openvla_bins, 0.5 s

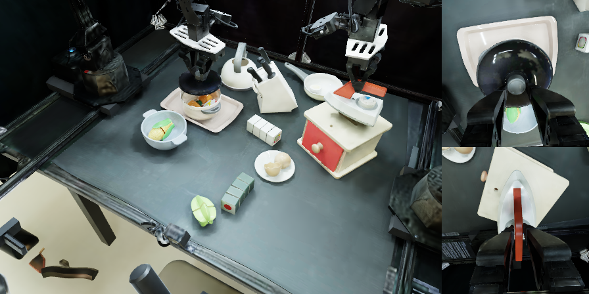R 300 -133 684, 7 71 70, 54 -62 57, 10. L -60 -193 845, 6 61 79, 78 46 -42, 25. Camera 631, 0 -67 -75

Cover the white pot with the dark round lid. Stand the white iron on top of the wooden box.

131 143 146 128 128 128 0 129 147 147 128 128 130 41
